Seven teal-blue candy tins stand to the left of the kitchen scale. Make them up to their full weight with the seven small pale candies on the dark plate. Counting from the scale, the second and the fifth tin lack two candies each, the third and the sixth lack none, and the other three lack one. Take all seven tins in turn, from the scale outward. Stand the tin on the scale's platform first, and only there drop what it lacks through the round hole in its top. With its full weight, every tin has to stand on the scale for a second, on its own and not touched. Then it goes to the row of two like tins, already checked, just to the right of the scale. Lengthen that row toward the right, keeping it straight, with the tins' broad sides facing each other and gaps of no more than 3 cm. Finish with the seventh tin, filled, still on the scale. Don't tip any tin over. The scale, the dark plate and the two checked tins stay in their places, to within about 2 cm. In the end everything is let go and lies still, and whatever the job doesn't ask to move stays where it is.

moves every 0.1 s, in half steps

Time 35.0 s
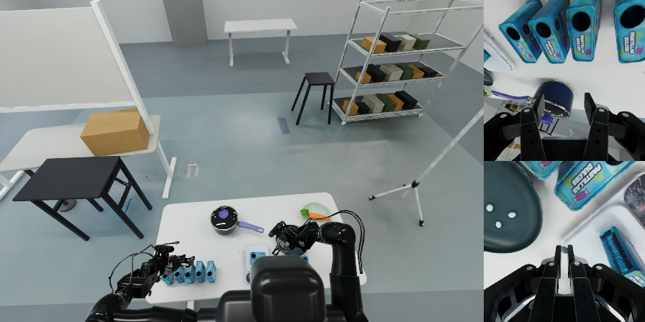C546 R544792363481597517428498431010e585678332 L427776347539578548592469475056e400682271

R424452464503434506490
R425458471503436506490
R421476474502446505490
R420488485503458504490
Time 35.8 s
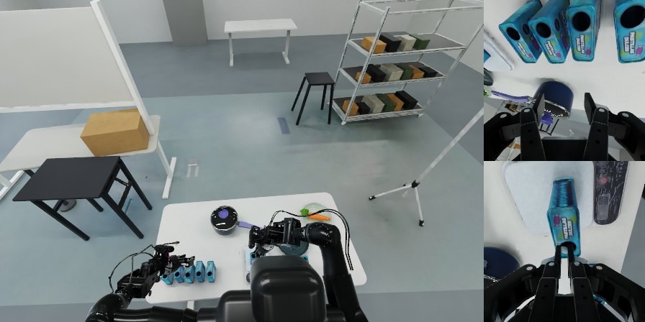C546 R513785354468595501490497401010e573679332 L427776347539578548592469475056e400682271

R481502497499494502490
R494500499
hold
hold
R498500499500500500514
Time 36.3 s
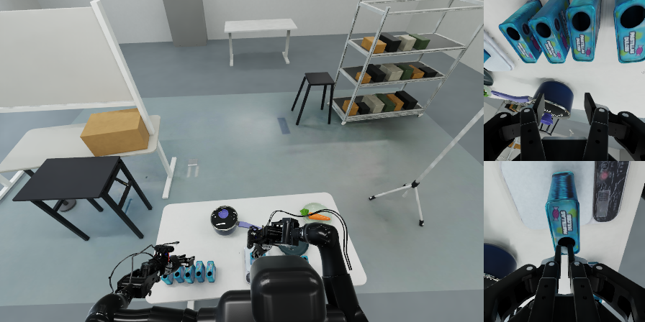C546 R511785354467595500492497400011e572680332 L427776347539578548592469475056e400682271

R500500500500500500514
R500500500500500500511
hold
R519498503501502498500e528508506
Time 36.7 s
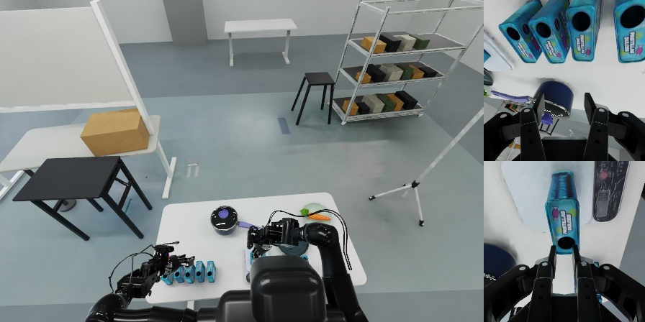C546 R512785354468595500492498400023e573680332 L427776347539578548592469475056e400682271

R539496507499506497500e546506507
R577498514496514498500
R606500522500518496500
R615522543499526493500
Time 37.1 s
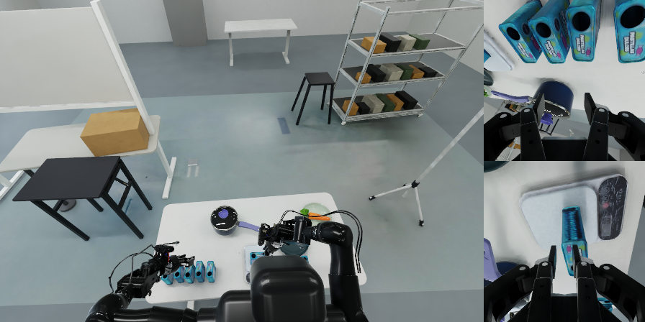C546 R528785358471596503481497402023e585681332 L427776347539578548592469475056e400682271

R607540555498532492500
R603560566498536492500
R597570572498536492500
R593570572496534491500
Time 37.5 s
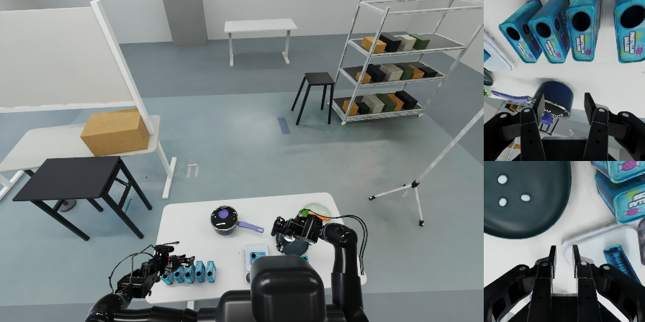C546 R547795370477597507460497408023e591687333 L427776347539578548592469475056e400682271

R588566569496534491500
R564548550497526494500
R542532531498516495500
R518516514499506497500
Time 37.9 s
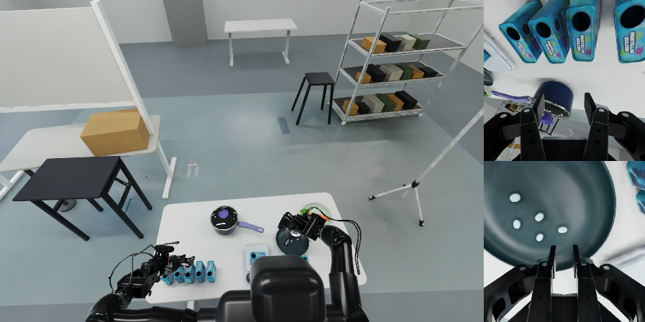C546 R561805381483598509443498418023e590698335 L427776347539578548592469475056e400682271

R507506504
hold
hold
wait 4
R500508500
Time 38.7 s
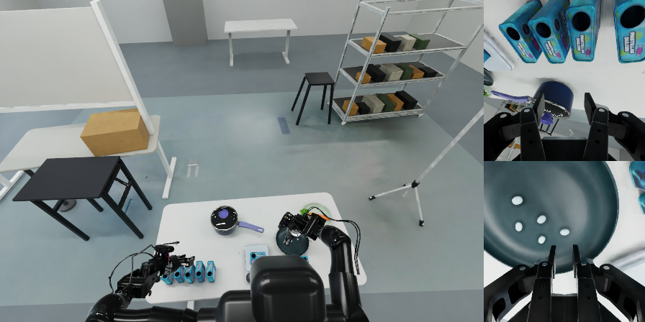C546 R562806381483598509443498418023e590699335 L427776347539578548592469475056e400682271

R500516500
R501532498
R501544498
R500542496
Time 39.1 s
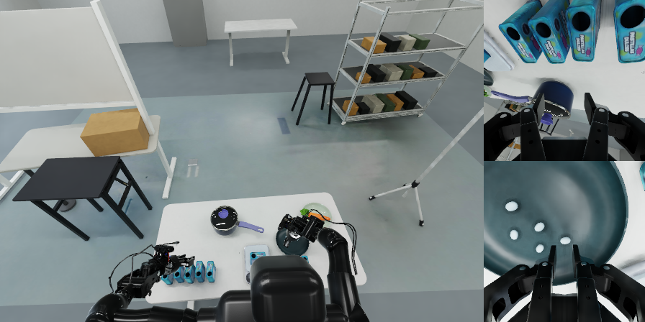C546 R562813381483598509443498418023e588704335 L427776347539578548592469475056e400682271

R499536497
R500524500
R501514498
R500504500500500500477
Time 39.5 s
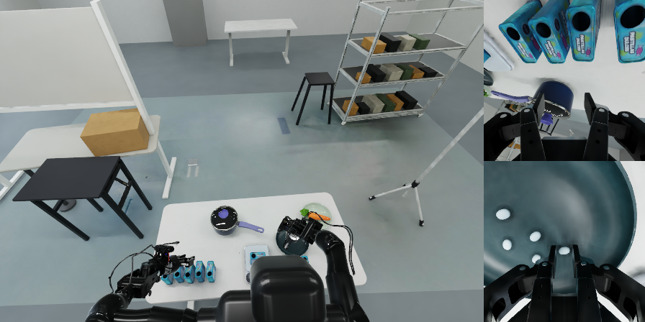C546 R562817381483598509443498418018e587708335 L427776347539578548592469475056e400682271

R500502500500500500477
R500502500500500500488
R500502500500500500488
R500488500500500500488
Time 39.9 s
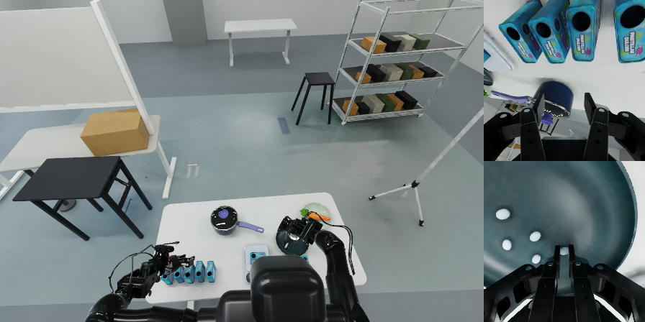C546 R562817381483598509443497418013e587707335 L427776347539578548592469475056e400682271

R498474499e519482499
R483442489501494503490e530452500
R467420478502490505490
R442412460503480506490
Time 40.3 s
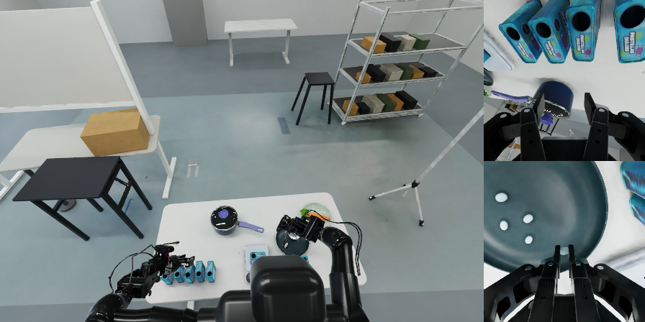C546 R557806377481598508449497414013e591698334 L427776347539578548592469475056e400682271

R424414443505470507490
R412420431504466509490
R412424431504466509490
R411434437502468508490
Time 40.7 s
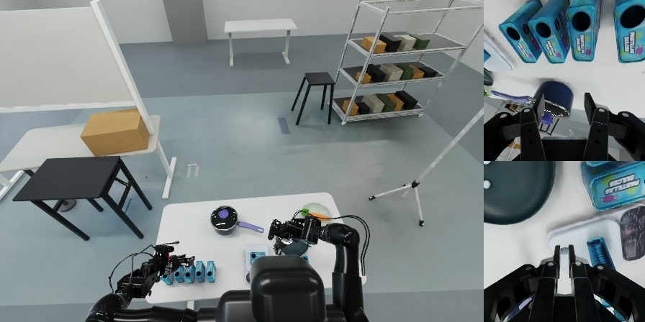C546 R539790363474596505470497405013e591685333 L427776347539578548592469475056e400682271

R411442441502470508490
R413464456501476507490
R416484471500480504490
R423496484501486503490
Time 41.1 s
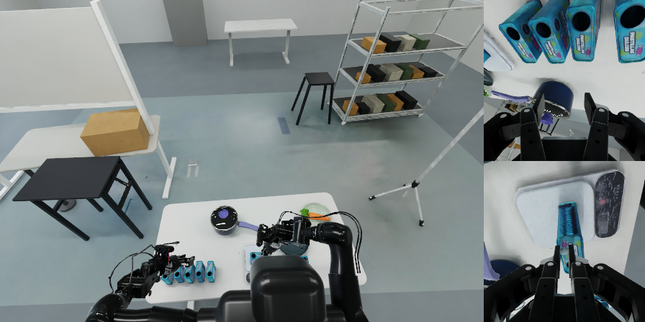C546 R522784355469595501486497401013e584682333 L427776347539578548592469475056e400682271

R424500489503488504490
R446502491501492503490
R464504492499494502490e484522505
R483502498e498518504
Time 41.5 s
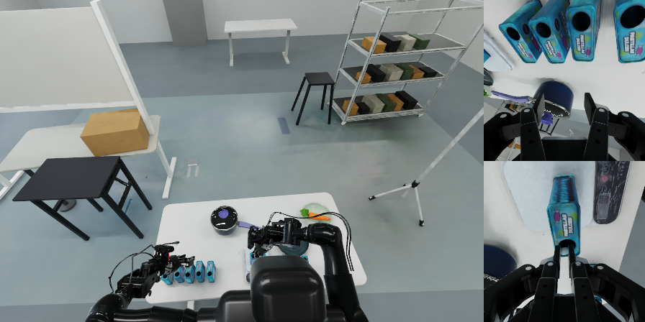C546 R512785354468595500492498400013e577685334 L427776347539578548592469475056e400682271

R493500496
hold
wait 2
R500498500500500500514
R500498500500500500512
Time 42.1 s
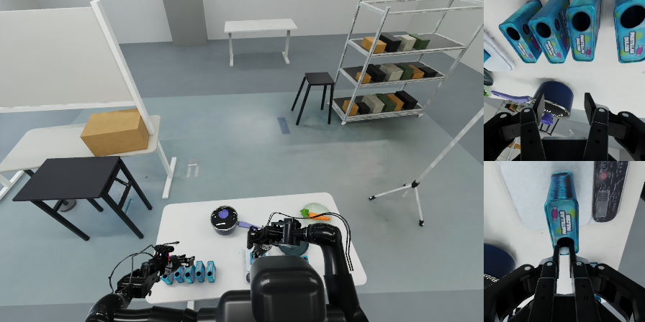C546 R511785353467595500492497400018e577686334 L427776347539578548592469475056e400682271

R500498500500500500509
hold
R504496500501498498533
R511494501499496497533
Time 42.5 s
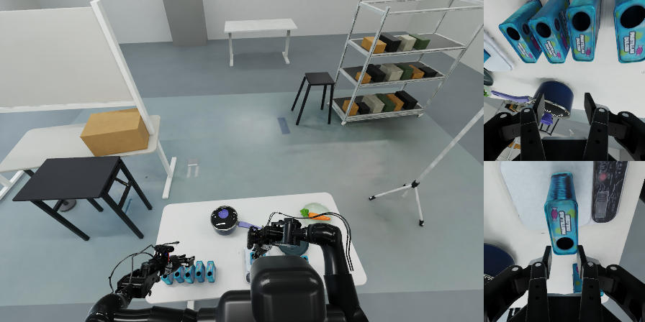C546 R511785353468595499493497400034e577686334 L427776347539578548592469475056e400682271

R519492503500492496521e513498500
R526488507502490496505e518494500
R520490501499492497500
R515492501499494497500
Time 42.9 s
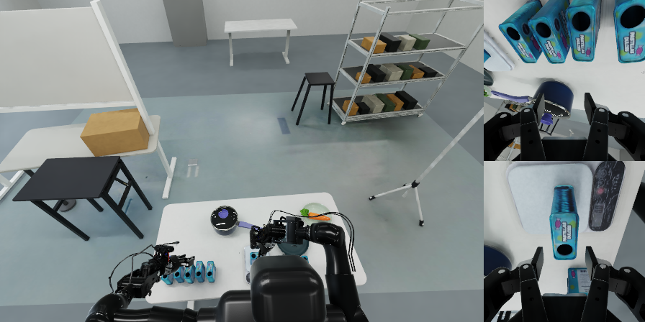C546 R516783353471596497500496400055e580684334 L427776347539578548592469475056e400682271

R505496503
R502498505
hold
hold
hold
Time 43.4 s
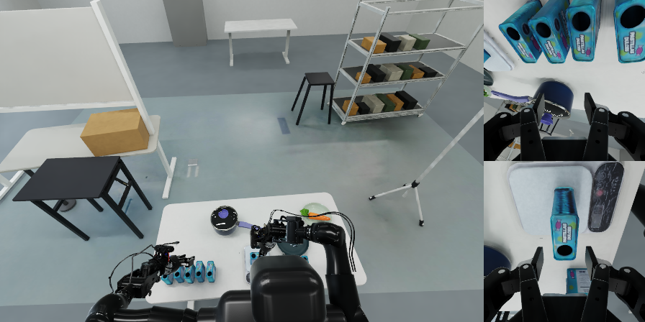C546 R517783353471596496500496400055e580684334 L427776347539578548592469475056e400682271

R499510502 L506504494498498504489
R499522502 L511508488496496507489
R501540498 L528514477492492511493
R501552498 L538520466488490518500
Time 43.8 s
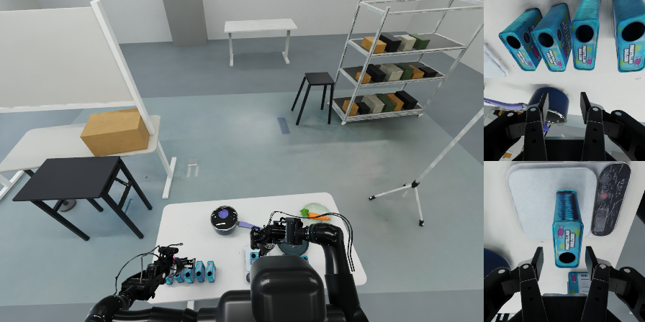C546 R517788354471596497500497400055e579687334 L430779344530583547595476482045e400682271

R500542496 L548522460485492519500
R500528496 L551524459483492518500
R500514500500500500460e507520504 L554524458482494517500
R500506500500500500460e510516503 L554526454478494516500
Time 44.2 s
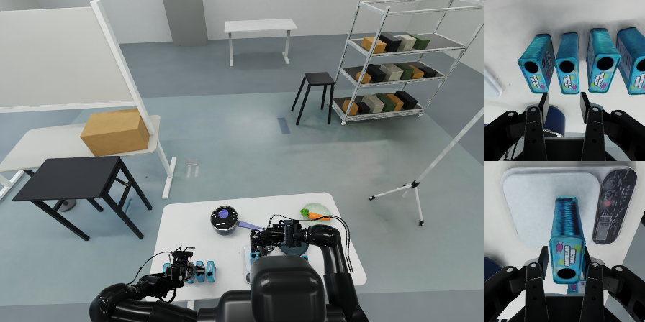C546 R517793354472596497501497400040e579691335 L439783336514592538599488494045e402680281

R499502497499500502460 L551528455477494513500
R499502497500500500464 L551530455476496512500
R499488497500500500464 L549528456476498510500
R499474497500500500464 L547526459478498507500
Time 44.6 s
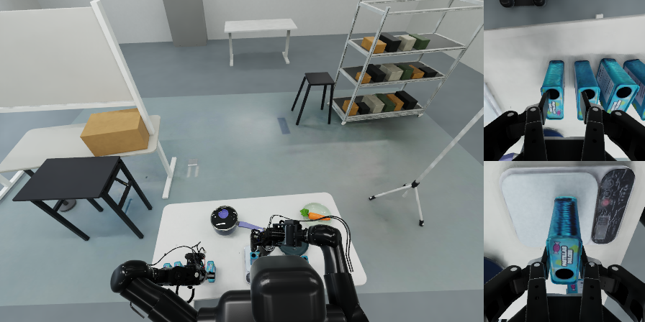C546 R517792353472596497501497400036e579691335 L448788328505597523600495501045e409679299

R499462502 L535520469482498504500e552492568
R499462502 L523514478487500502500e551484554
R497478501 L510504498
R497492501 L504500502
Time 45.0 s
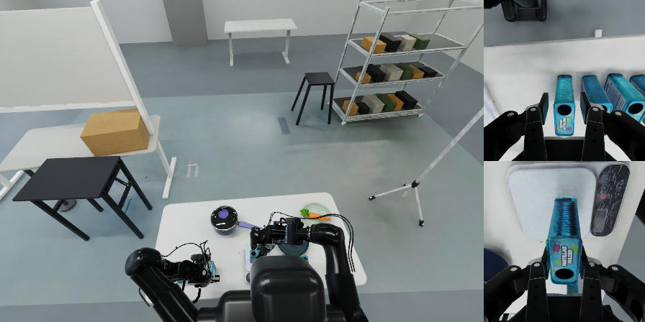C546 R517786354471596497501498400036e581688334 L452791324503599516600496503045e416678308

hold
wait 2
R514498508500510500490 L500510500
R526500514500520500490 L500518500
R558504531500540500490 L499528511502500501500
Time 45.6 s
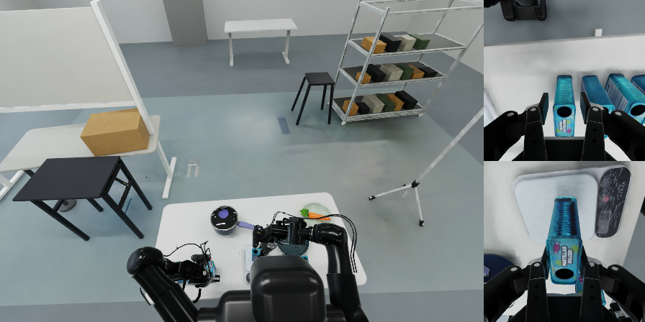C546 R521786356471596501489498401037e585688334 L452793325503599516600497503045e418680310

R579506540499556502490 L499534522506500501500e539510541
R596506549500564500490 L502530539509500500500e545504542
R598506545497566501490 L500522555511504501500
R600506537499568502490e560494480 L500514555511502501500
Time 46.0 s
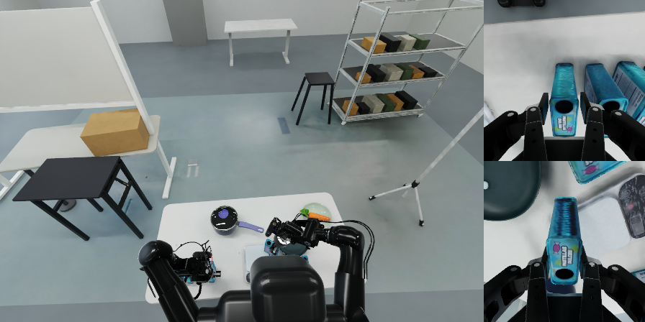C546 R540787365474596514444496417037e600690331 L452798334503597523600496503045e424681316

R601504531500568500490e555488477 L500508543509500500500
R603502519501564498490 L500504530507500499500
R602500509501566498490 L500502518e522494514
R603504498498566499490 L502502508502500501460e525490513
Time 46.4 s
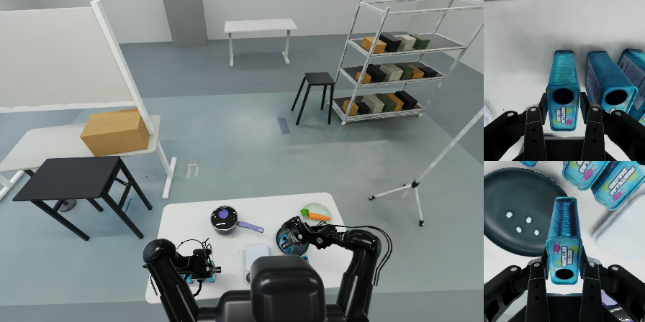C546 R561787368484596524411497454037e611688326 L452799339503596527600496503041e426682318

R601502502500566500490 L503498506502502501460
R604502496500562500490 L502498501500502500465
R603502494501558498490e528474472 L500498500500500500465
R602502479498540499490e529468466 L500486500500500500465
